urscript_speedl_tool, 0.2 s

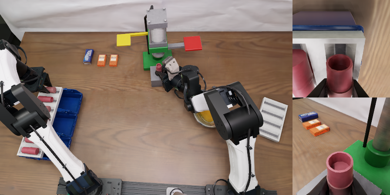R 1 775 483, -65 28 71, 73 -1 68, 25. L -464 739 396, 19 98 -1, 10 -1 99, 25. Camera 856, -7 90 42, 100 8 0

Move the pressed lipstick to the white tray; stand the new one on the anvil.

speedl(in_tool([0.002, -0.002, -0.001, 0.00, 0.00, 0.00]), a=5) # right
rq_move(203) # right
speedl(in_tool([0.000, -0.002, 0.001, 0.00, 0.00, 0.00]), a=5) # left
rq_move(205) # left
